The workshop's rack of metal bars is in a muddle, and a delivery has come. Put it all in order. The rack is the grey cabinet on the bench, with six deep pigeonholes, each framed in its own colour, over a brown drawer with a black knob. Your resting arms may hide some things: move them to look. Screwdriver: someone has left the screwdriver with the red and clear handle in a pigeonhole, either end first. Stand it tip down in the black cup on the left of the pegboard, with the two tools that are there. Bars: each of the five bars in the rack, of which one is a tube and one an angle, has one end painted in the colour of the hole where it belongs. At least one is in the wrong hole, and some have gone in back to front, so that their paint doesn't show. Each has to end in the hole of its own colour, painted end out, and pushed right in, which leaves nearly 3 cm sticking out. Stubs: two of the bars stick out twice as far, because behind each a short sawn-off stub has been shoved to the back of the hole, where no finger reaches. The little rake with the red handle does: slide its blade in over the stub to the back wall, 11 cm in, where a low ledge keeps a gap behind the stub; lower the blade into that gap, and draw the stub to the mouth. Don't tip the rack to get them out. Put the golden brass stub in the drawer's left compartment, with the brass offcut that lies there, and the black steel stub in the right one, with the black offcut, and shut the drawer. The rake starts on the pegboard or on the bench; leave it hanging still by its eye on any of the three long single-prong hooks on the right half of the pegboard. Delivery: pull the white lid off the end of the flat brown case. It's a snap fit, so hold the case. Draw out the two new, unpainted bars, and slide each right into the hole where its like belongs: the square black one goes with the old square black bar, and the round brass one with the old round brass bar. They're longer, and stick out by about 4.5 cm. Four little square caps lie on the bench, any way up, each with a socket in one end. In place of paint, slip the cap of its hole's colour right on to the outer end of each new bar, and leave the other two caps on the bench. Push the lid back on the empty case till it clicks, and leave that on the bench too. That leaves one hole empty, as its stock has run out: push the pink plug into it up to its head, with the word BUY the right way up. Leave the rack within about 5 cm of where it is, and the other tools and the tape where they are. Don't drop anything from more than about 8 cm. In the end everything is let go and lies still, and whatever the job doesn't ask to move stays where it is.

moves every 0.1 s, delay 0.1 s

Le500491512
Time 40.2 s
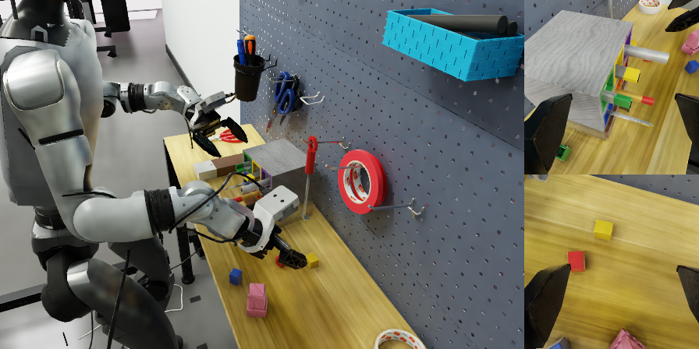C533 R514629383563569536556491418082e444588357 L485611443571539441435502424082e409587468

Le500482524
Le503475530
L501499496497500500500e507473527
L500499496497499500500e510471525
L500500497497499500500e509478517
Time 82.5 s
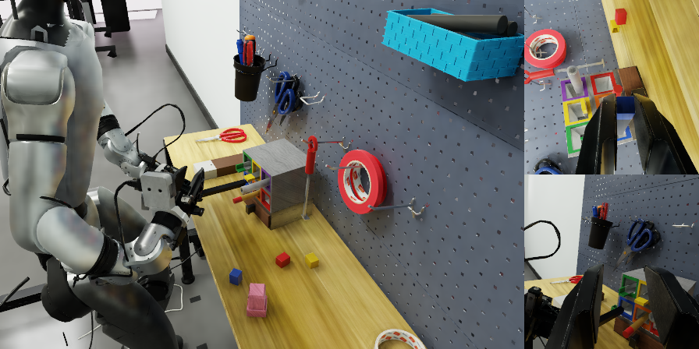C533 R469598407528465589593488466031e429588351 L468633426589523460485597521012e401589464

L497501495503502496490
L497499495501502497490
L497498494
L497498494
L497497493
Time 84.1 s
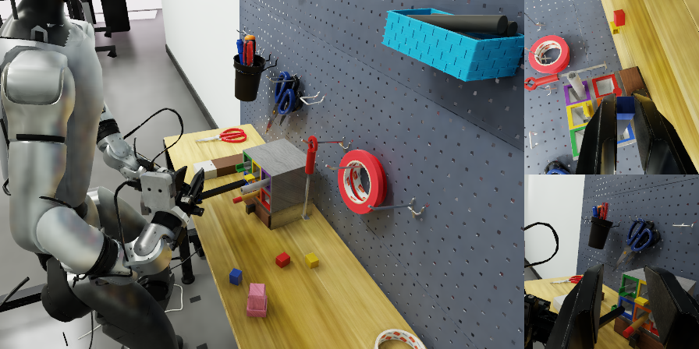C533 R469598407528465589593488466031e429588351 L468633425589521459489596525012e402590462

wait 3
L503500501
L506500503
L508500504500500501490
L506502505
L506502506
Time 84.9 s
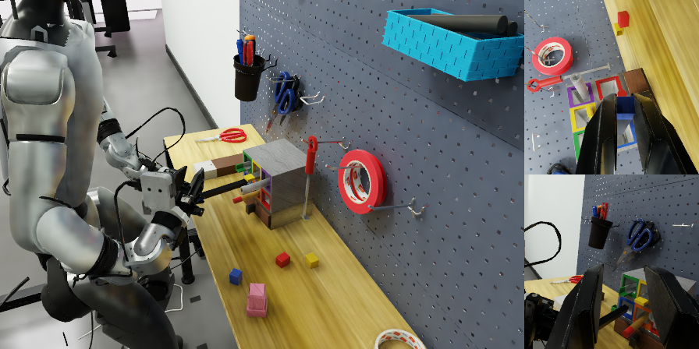C533 R469598407528465589593488466031e429588351 L469633425588520458490596525012e403590463

L507501507500499502490
L509501507
L509501507
L506500505
L503501504
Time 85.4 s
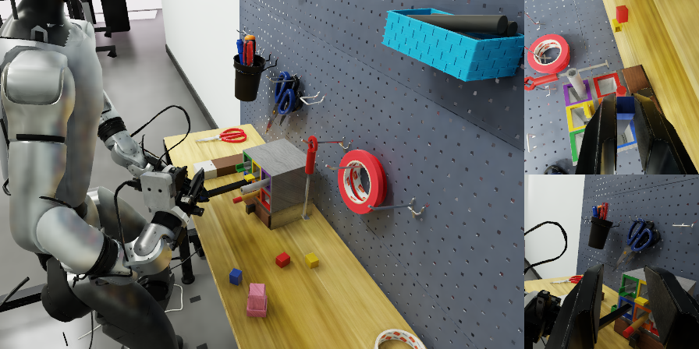C533 R469598407528465589593488466031e429588351 L472633426588521458489596525012e404590464

L502501503
L502501504
L502501504
L502501503
L502500503
L502500503
L502500503
L502500503
L502500503
L502500503
L502500503
L502500502
hold
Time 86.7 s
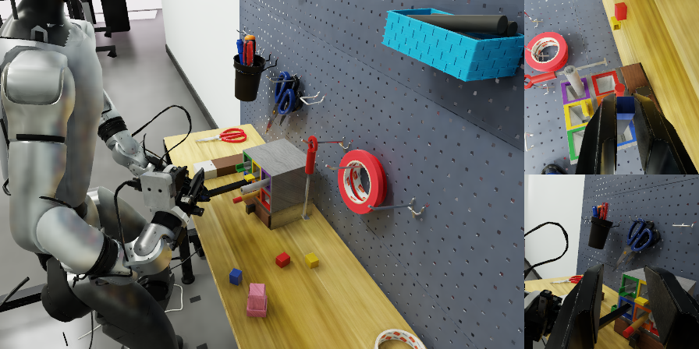C533 R469598407528465589593488466031e429588351 L472633427588521458488596525012e405590464

hold
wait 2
L513501506499500501490
L527502512
L530504514499499502490
L526505514498499503490
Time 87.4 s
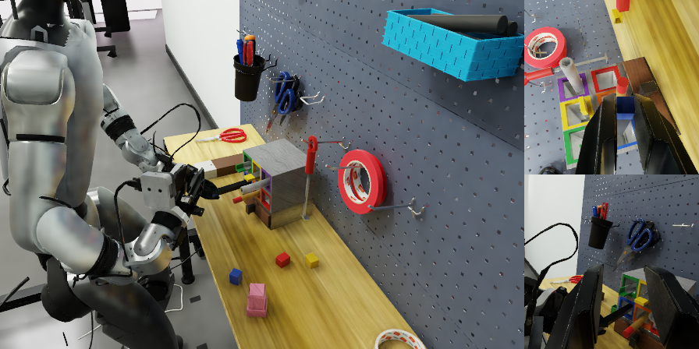C533 R469598407528465589593488466031e429588351 L480633430588522458488596525012e410590464

L522504511498499502490
L520503511
L517502509498499501490
L514501508
L511501506
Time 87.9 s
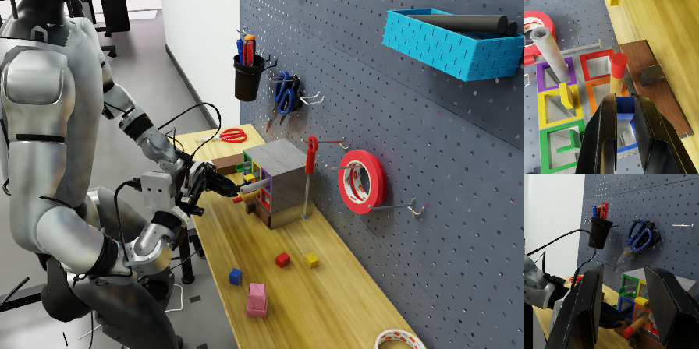C533 R469598407528465589593488466031e429588351 L488634434588523458486596523012e417590464

L509501505
L508501505
L507501505
L507501505
L507502505
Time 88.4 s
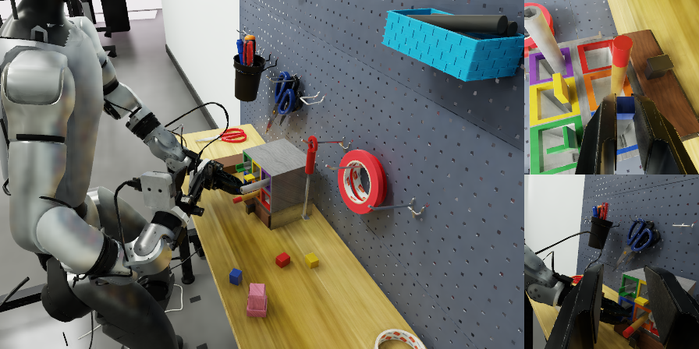C533 R469598407528465589593488466031e429588351 L491635436588522458486596522012e421589464

L506502505
L504502503
L502501502
L501501502
L501501501
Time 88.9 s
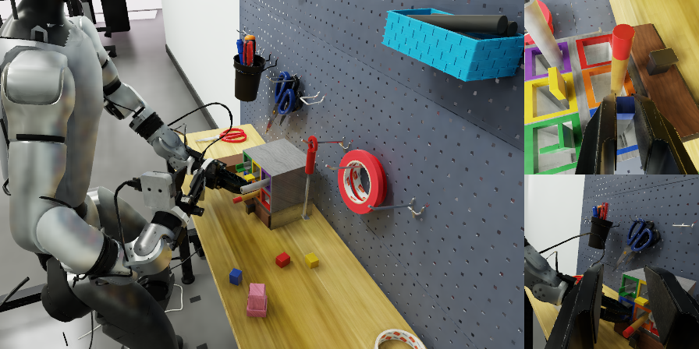C533 R469598407528465589593488466031e429588351 L493635437588522458486597522012e422589463

L501501501
L501501502
L501501502
L501501502
L501501501
L501501501
L501501502
L501501501
L501501501
L501501501500499501514
L501501501500499501514
L501500501500499501511
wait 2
L500501502
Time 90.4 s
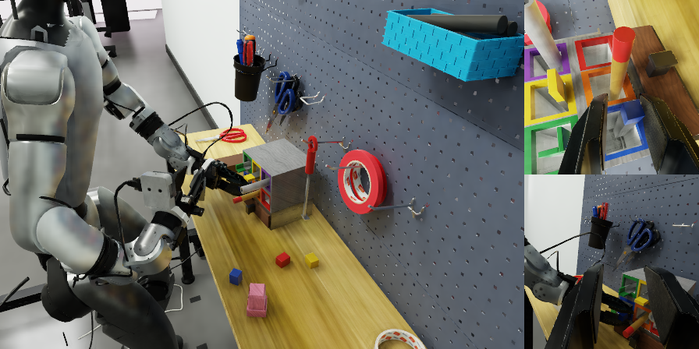C533 R469598407528465589593488466031e429588351 L493635436588523458485596522025e421589464

L500500502
L500502502
L500504502
L486500508
L474494512
L473480500495504496500
L483470486490507493500
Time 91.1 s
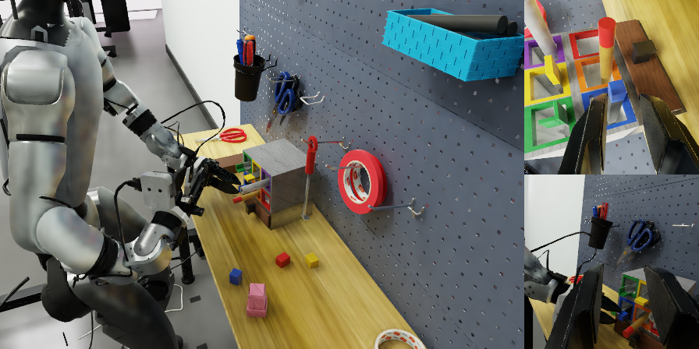C533 R469598407528465589593488466031e429588351 L485634440588524458484596522025e418588466

L498470474487508491500
L506478471488507493500
L509487473490506495500
L507492479493504497505
L506495483495503498505
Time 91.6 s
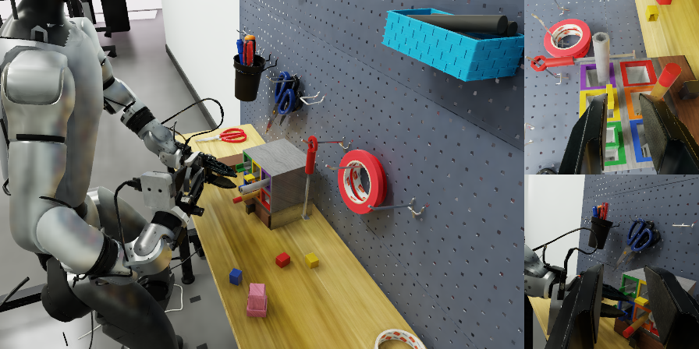C533 R469598407528465589593488466031e429588351 L487624429585507447496600507027e417588467

L506496486496503498500
L505497488496503498500
L504498490497502498500
L503498492497502499500
L503498492498502499500
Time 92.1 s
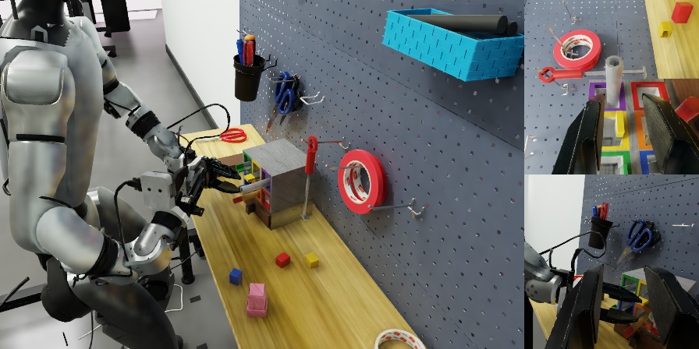C533 R469598407528465589593488466031e429588351 L489623424583502444499600502030e421589464

L503498492498502499500
L503497491497501499500
L502498494
L501499497
hold
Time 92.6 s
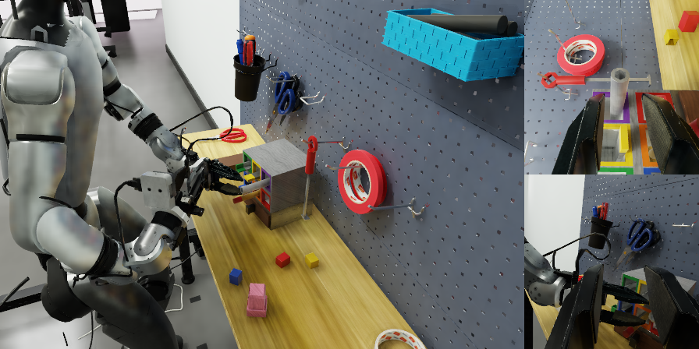C533 R469598407528465589593488466031e429588351 L490622422582500443500600500030e423590462

L500499498
L500499498
L500499498
L500499498
L500499498
L500499498
L500499498
L500499498
L500499498
L500499498
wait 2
L510498494501501499500
L520497489502502498500
L519499491
L510503495
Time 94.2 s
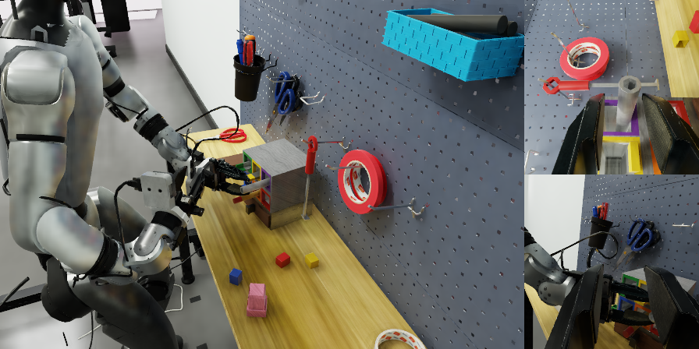C533 R469598407528465589593488466031e429588351 L496620418581498441503600500030e426589460

L503504499
L502501499
hold
hold
hold
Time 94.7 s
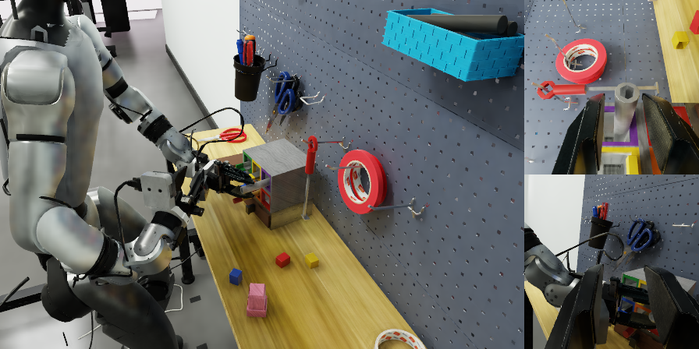C533 R469598407528465589593488466031e429588351 L496621418581499442502600501030e428589459

L500500500501500500496
hold
L500500500500500500478
L499501501500500500480
L499501501500500500491
L500501501500500500493
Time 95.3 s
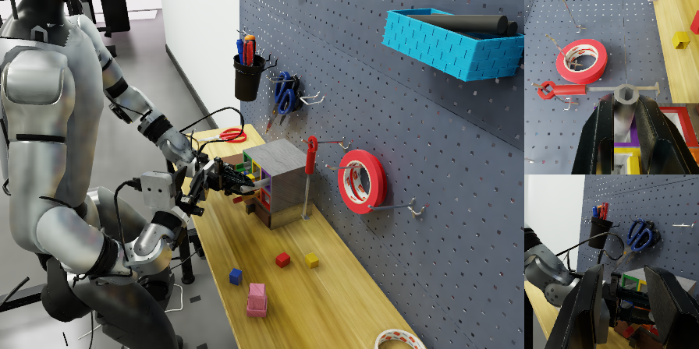C533 R469598407528465589593488466031e429588351 L497621418581499442502600501015e428589459

L500501501500500500493
L500501500501500500493
L495499498
L491497495
L480496487
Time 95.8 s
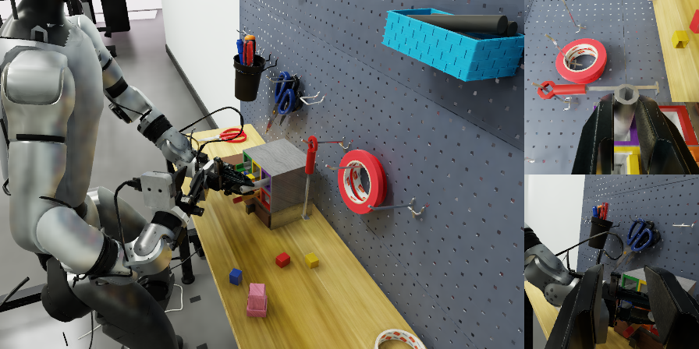C533 R469598407528465589593488466031e429588351 L495621418581500442501600501015e426590459

L472496482
L466495479
L466494478
L472494481
L478494485
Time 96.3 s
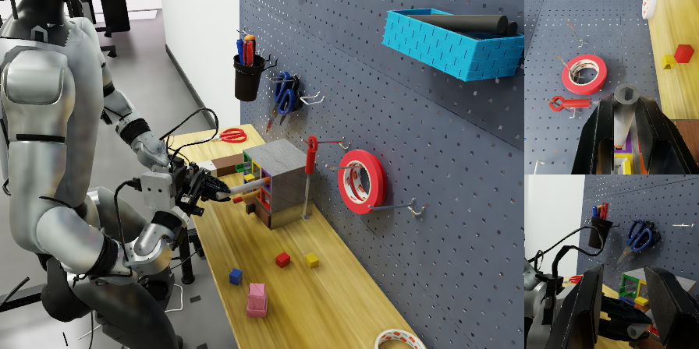C533 R469598407528465589593488466031e429588351 L482620410582500442500600501015e416591462

L479490502
L478484516500500500490
L477478524
L478474524
L479474525497500499490
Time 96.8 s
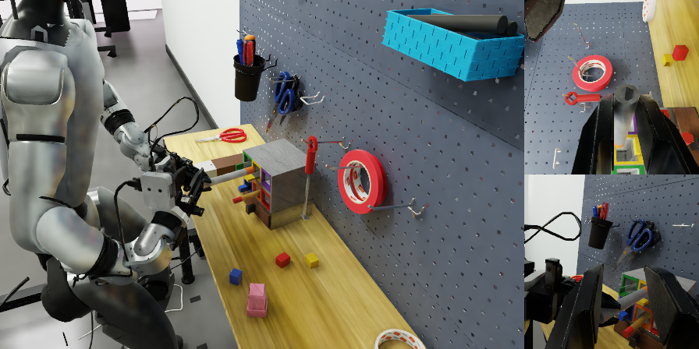C533 R469598407528465589593488466031e429588351 L473615417582502442500600503015e407586469

L479474525497500499490
L482479528497500499490
L485484532497500499490
L488489530
L493497532
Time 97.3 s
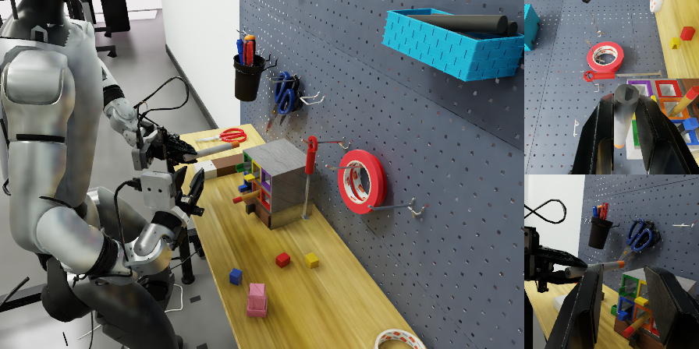C533 R469598407528465589593488466031e429588351 L466608431582500442501600502015e402576478

L497504534
L499509537
L499507526
L499507522
L500507520
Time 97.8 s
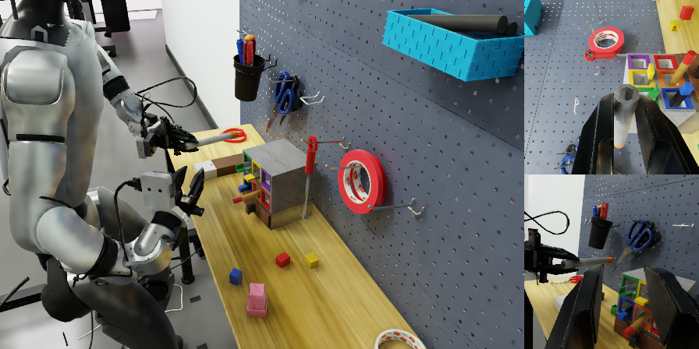C533 R469598407528465589593488466031e429588351 L465609443581498442502600499015e403572481

L500507521
L499507519
L498506516
L498505514
L498505512
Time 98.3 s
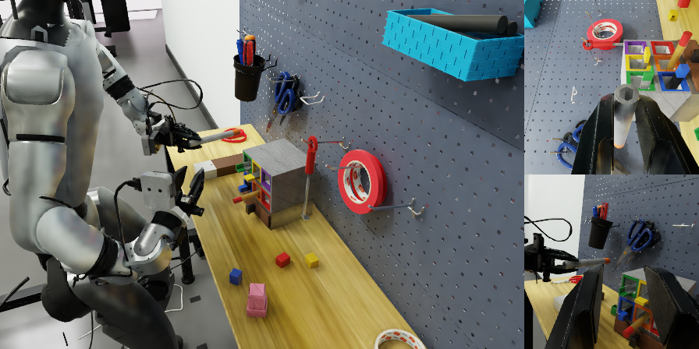C533 R469598407528465589593488466031e429588351 L466611449581498442502600499015e405572481

L498505511
L498505511
L498504510
L498503507
L498502504
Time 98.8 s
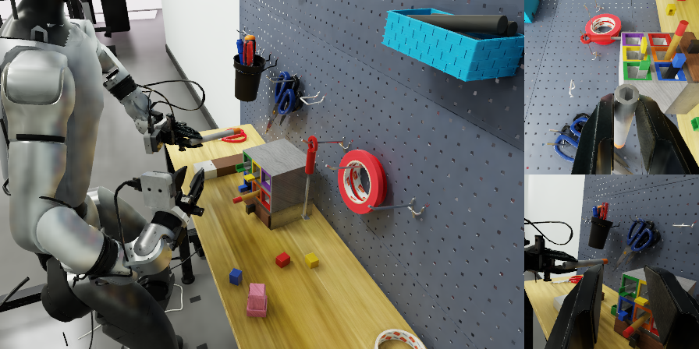C533 R469598407528465589593488466031e429588351 L466612453582498442502600499015e406572482

L498502502
L498502502
L498502502
L498501502
L498501502
L498501502
L498501502
L498501502
L498501502
L499501502
L500501502
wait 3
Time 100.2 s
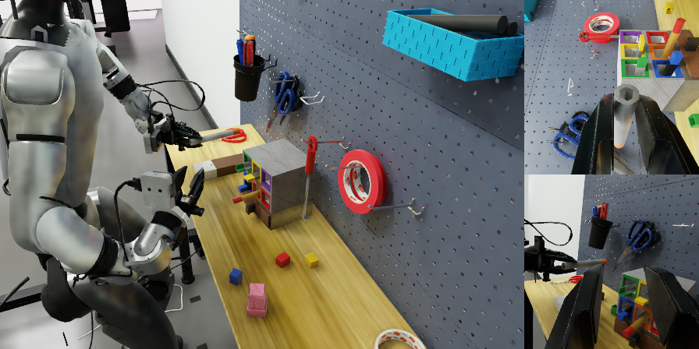C533 R469598407528465589593488466031e429588350 L466613454582499442501600500015e406572482

hold
R503506504497502506500
R507513509494504513500
R508517512492505518500
R509518513492505519500
R508519514492505519500
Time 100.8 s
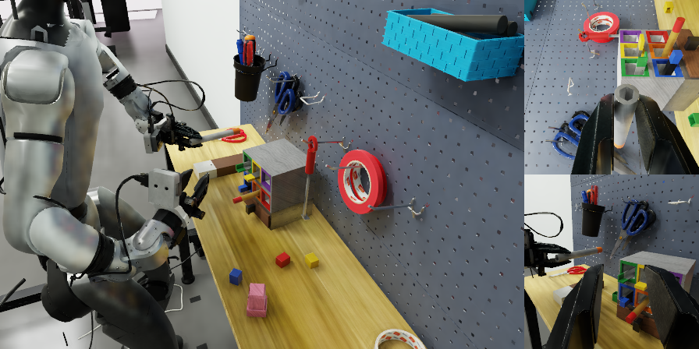C533 R472603410539478589592502460031e428587349 L466613454582499442501600500015e406572482

R508519514492505519500
R508519513492505519500
R508519513492505519500
R508519513492505520500
R508518513492505520500
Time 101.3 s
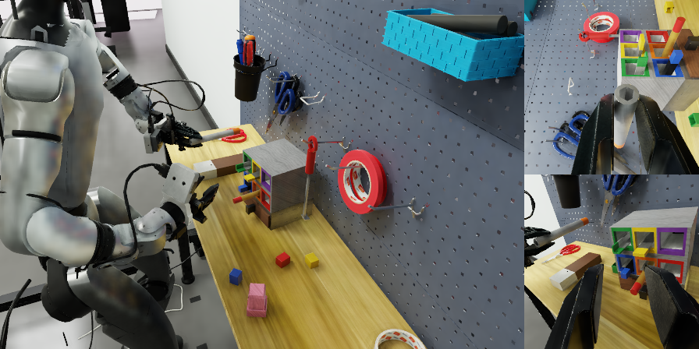C533 R476612415549502587585521451031e429586347 L466613454582499442501600500015e406572482

R508517513492506520500
R508517513492506519500
R508517513492505519500
R508518513493505520500
R507517513493505520500
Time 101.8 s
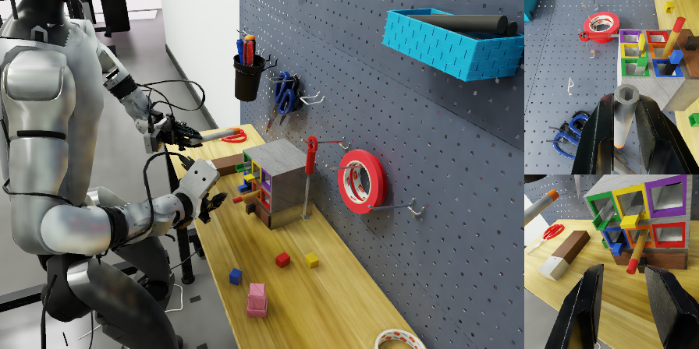C533 R480620419553528580571537440031e433586349 L466613454582499442501600500015e406572482

R507518513493506520500
R506516512493505519500
R506513510494505516500
R506511506495504513500
R505506504497503508500
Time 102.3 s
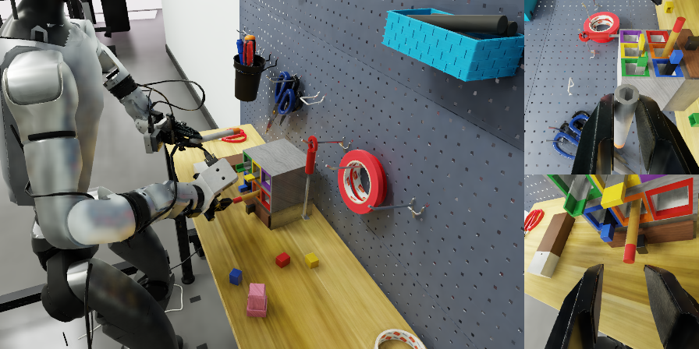C533 R482627424549549572556546431031e439588353 L466613454582499442501600500015e406572482

R505504504498502506500
R505504505498502506500
R506504506498503507500
R506504505497503507500
R506504506498503507500
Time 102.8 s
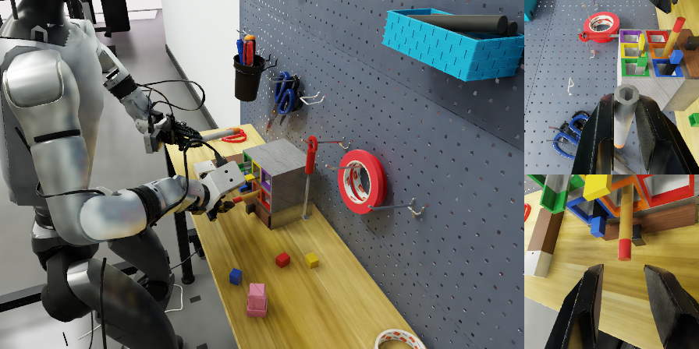C533 R484630425545558568548548427031e442588356 L466613454582499442501600500015e406572482

R505502505499502505500
R504499503
R504497502
R504495503
R504495503
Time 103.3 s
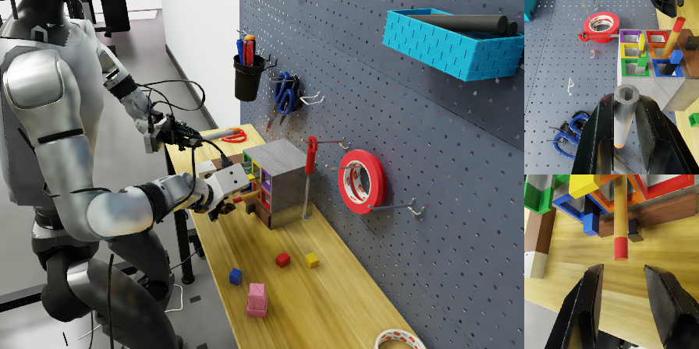C533 R484632426543561566544549425031e443589358 L466613454582499442501600500015e406572482

R503495503
R504495503
R504495503
R503495503
R504495503
R504495503
R503495503
R503495503
R504495503
R504495503
R503495503
R503495503
R504495503
R504495503
R503495503
R504495503
R503495503
R503495503
R504495503
R504495503
R503495503
R503495503
R504495503
R504495503
R504495503
R504495503
R503495503
R502496502
R501497502
R501497502
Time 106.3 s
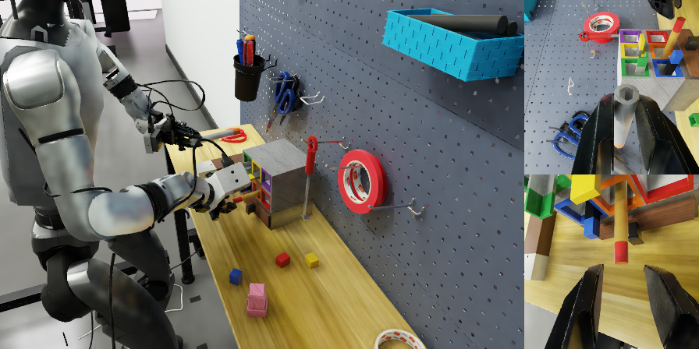C533 R485631426544561566544550425031e444589359 L466613454582499442501600500015e406572482

R501498502
R501497502
R501497502
R501497502
R501497502
R501498502
R501498501
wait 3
R506507508
R511515516499499500500
R511517513
R505515506
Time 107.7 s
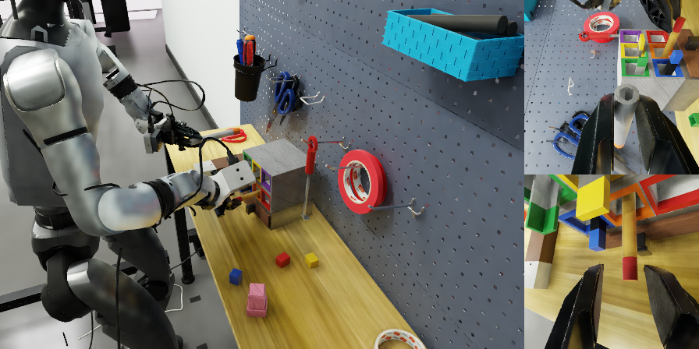C533 R488633431543560567544551426031e445589362 L466613454582499442501600500015e406572482

R502509500498500499494
R501504501499500499494
hold
hold
hold
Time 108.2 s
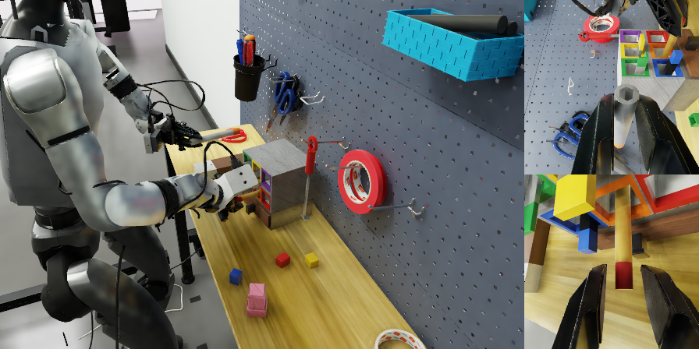C533 R488636431544561566544550425026e446590365 L466613454582499442501600500015e406572482

hold
hold
R499500499
R500500500500500500475
R499499501500500500475
R499500500500500500488
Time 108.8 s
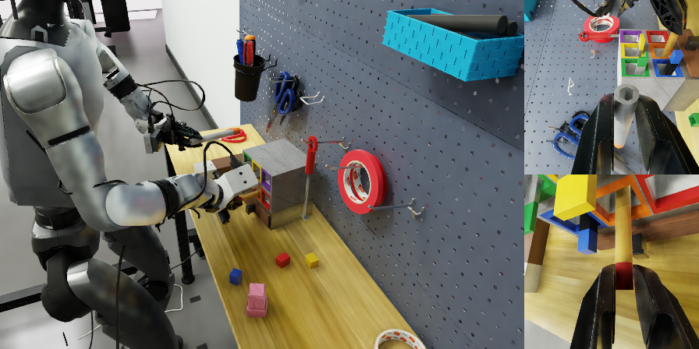C533 R488636431544561566545549425012e446590365 L466613454582499442501600500015e406572482

R499500500500500500489
R499500500500500500489
R499500500500500500489
R495499497
R491497495
R479496489
R470495484
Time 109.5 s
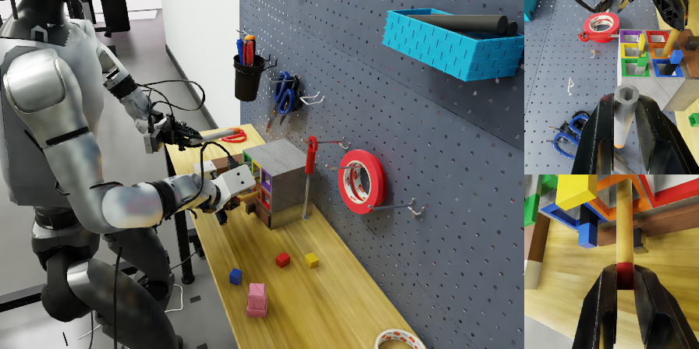C533 R485636429544562565544549425012e443590362 L466613454582499442501600500015e406572482

R464494482
R465493484
R477494491
R484494495
R486495495
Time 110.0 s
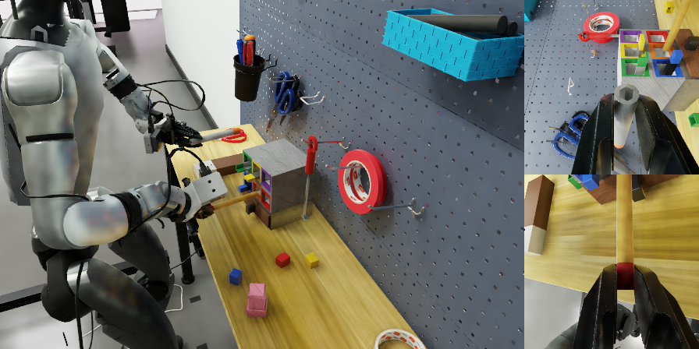C533 R473634422543562566544549425012e435588353 L466613454582499442501600500015e406572482

R493497488
R502496487
R507496488
R507496490
R506497491
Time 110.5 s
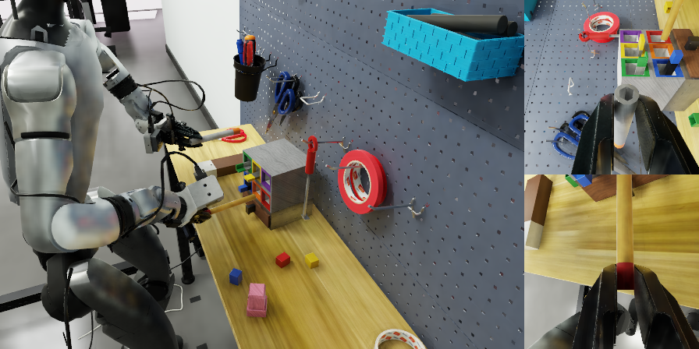C533 R473634416544562566546548425012e434586349 L466613454582499442501600500015e406572482

R505498492
R505499493
R505499493
R505499492
R504499493
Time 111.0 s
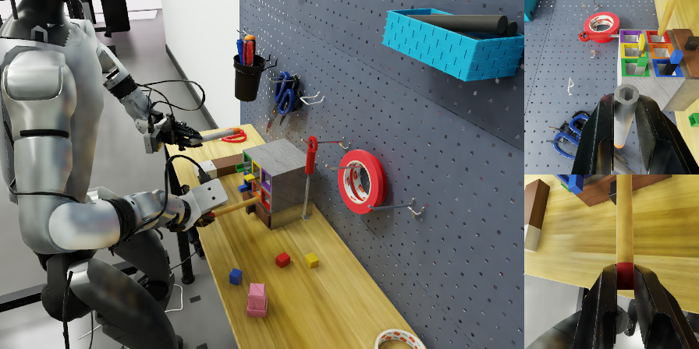C533 R475634413544561566545548425012e435585348 L466613454582499442501600500015e406572482

R502499496
R501499498
hold
hold
hold
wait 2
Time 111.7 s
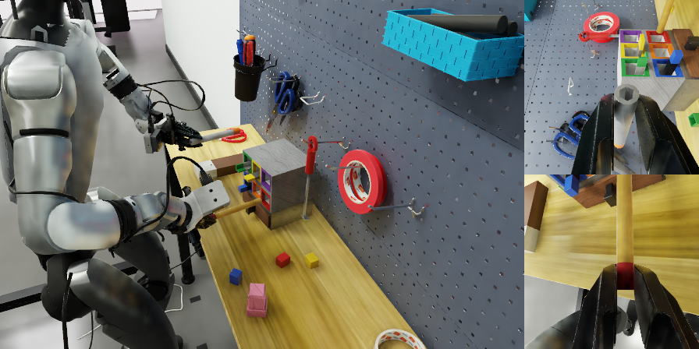C533 R476633413544561566545549425012e435585347 L466613454582499442501600500015e406572482

hold
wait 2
R504500503
R510500506
R514500508
R515500508
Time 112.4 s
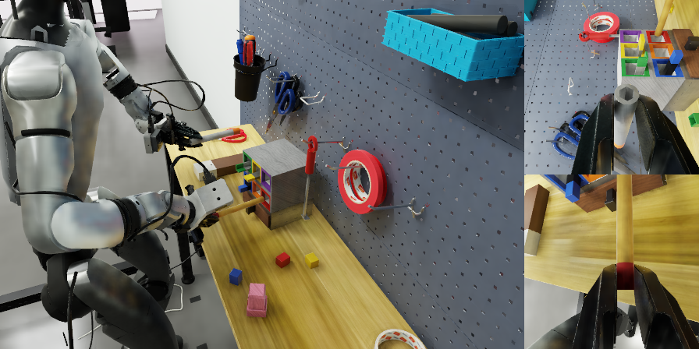C533 R478633414544560567545549426012e438585349 L466613454582499442501600500015e406572482

R523502511498501502490
R533504513498501502490
R532505512498501502490
R528507508498501503490
R524505508498501502490
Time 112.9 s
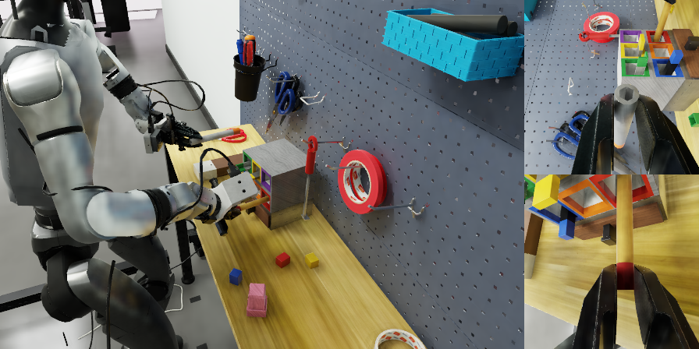C533 R490634420542562566544549425012e446586356 L466613454582499442501600500015e406572482

R523504507
R519503505499501501490
R516502504
R513500504
R511500504
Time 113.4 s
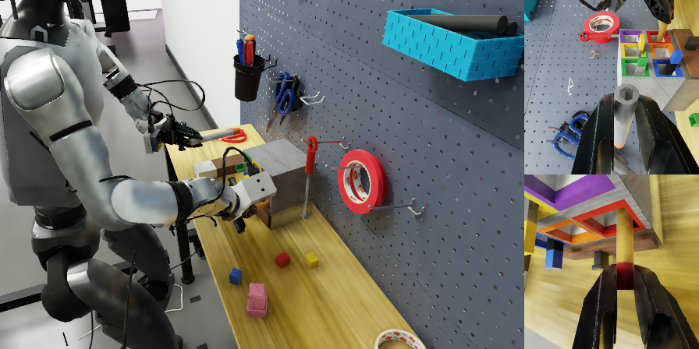C533 R497635423542564565543549424012e452585362 L466613454582499442501600500015e406572482

R510500504
R509501503
R509501503
R509501503
R508501503
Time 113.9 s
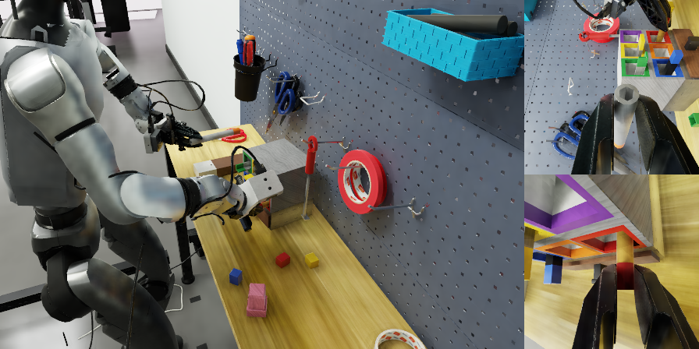C533 R500635425542563565543550424012e454585364 L466613454582499442501600500015e406572482

R506501501
R504500500
R502500500
R502500500
R503500500
R503500499
R503500499
R503500500
R503500499
R503500500
R502500500
R503500499
R503500499
R502500500498500500518
R503500499498500500518
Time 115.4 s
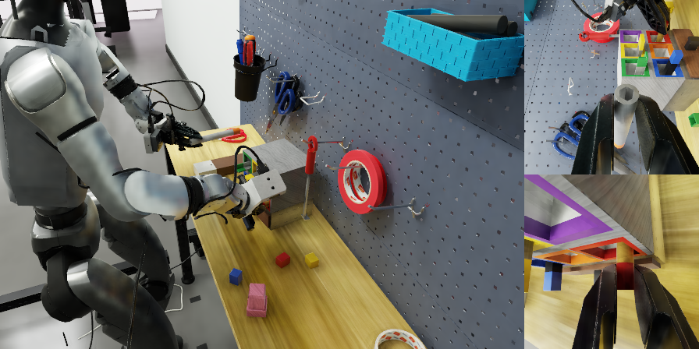C533 R501635425542563565542550424014e455585365 L466613454582499442501600500015e406572482

R503500500498500500514
R503499500
R503499500
R503499500
R503499500
R497489491
R490480481
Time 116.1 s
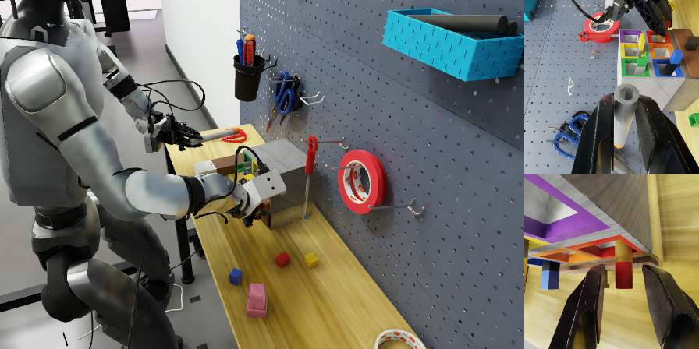C533 R501635423542565564542549423028e454584364 L466613454582499442501600500015e406572482

R497472482497505495500
R508469490495509491500
R518468492494513488500
R522469487492516487500
R522470486492517487500
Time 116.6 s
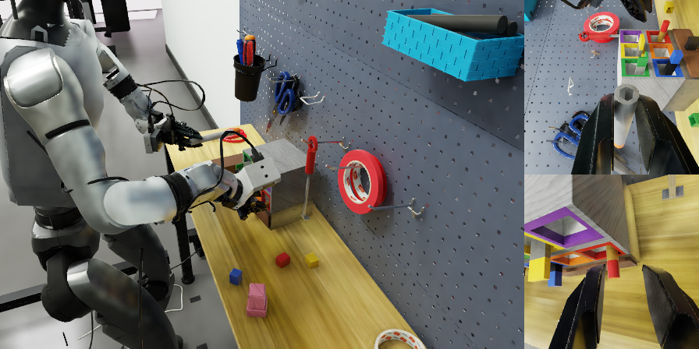C533 R503624416557564552536537415028e452584357 L466613454582499442501600500015e406572482

R522471486491517487500
R520472489491516488500
R520472491491516487500
R520471495491516486500
R520472497490517486500
